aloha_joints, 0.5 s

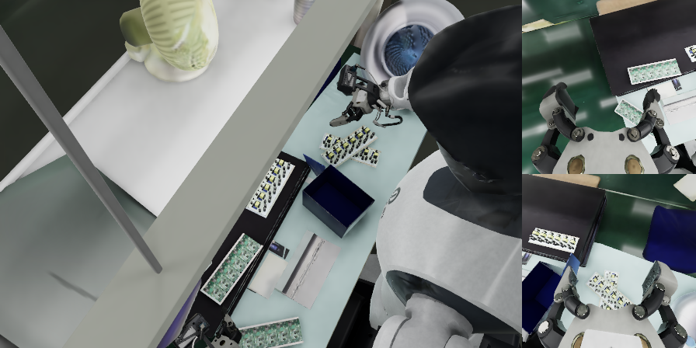R joints -119 -60 121 -133 -46 -14 49, 364 -346 193, 80 21 -56, 27 -96 2, 120. L joints 109 -80 -121 -133 51 -30 -61, 359 338 204, 78 -24 -58, -29 -96 0, 120. Camera 169 409 1187, 23 -42 -88, -87 -49 0
[1.894, -1.400, -2.115, -2.321, 0.898, -0.523, -1.072, 1.00, -2.080, -1.046, 2.114, -2.327, -0.808, -0.247, 0.849, 1.00]

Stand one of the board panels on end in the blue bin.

[1.717, -1.213, -1.900, -2.252, 0.941, -0.529, -1.270, 0.73, -2.055, -0.855, 2.080, -2.243, -0.732, -0.387, 0.978, 0.73]
